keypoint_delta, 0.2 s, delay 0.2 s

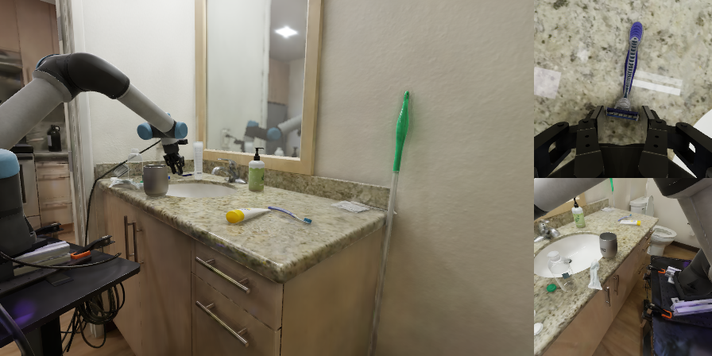R -471 196 1394, 15 96 23, 85 0 -53, 42. Camera 230, 1 15 99, 100 -3 0

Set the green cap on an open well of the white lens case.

R500490499491500505508500494
